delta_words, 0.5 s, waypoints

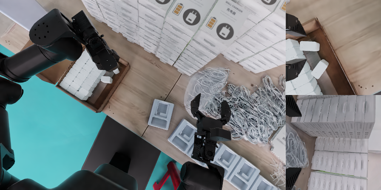R 316 565 59, 28 27 92, 96 -3 -28, 108. L -162 604 218, 4 100 0, -86 3 -52, 55. Camera 707, 0 99 10, 100 0 0

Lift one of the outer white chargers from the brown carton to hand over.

L right 7 down 11 away 2 cw 3 tipleft 2 close 10
